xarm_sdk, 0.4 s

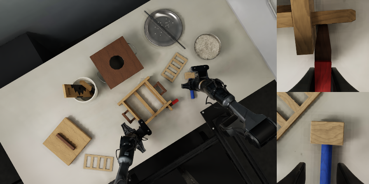R 253 -272 72, 29 0 -96, -40 -91 -13, 33. L 177 103 37, 1 -13 -99, -99 -12 1, 16. Camera 247 52 1331, 8 -5 -100, -52 -86 0
right.set_servo_cartesian([253.4, -271.5, 72.5, -172.5, -15.3, -25.8])
right.set_gripper_position(285)
left.set_servo_cartesian([176.8, 103.4, 36.7, 179.4, -7.4, -83.1])
left.set_gripper_position(132)

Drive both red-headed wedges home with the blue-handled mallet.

right.set_servo_cartesian([252.7, -270.6, 30.8, -172.6, -15.3, -26.0])
right.set_gripper_position(286)
left.set_servo_cartesian([175.0, 103.6, 38.8, 179.6, -8.1, -80.8])
left.set_gripper_position(0)
